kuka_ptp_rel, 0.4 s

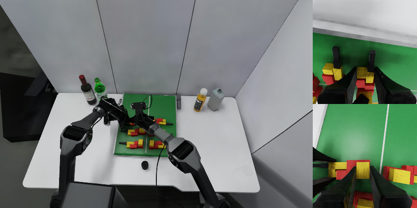R joints 46 137 -113 -25 47 48, 453 46 86, 51 10 -85, 16 -99 -2, 21. L joints -15 128 -97 -24 54 -101, 447 120 56, 7 -36 -93, 99 16 1, 31. Camera -88 -39 1027, 57 0 -82, 4 -100 3

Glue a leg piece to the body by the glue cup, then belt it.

R: PTP_REL {A1 -0.62, A2 -0.27, A3 1.02, A4 -0.07, A5 -0.80, A6 -0.26}
R: GRIP(0.0)
L: PTP_REL {A1 0.47, A2 0.58, A3 0.60, A4 -1.52, A5 -1.12, A6 1.02}
L: GRIP(0.0)
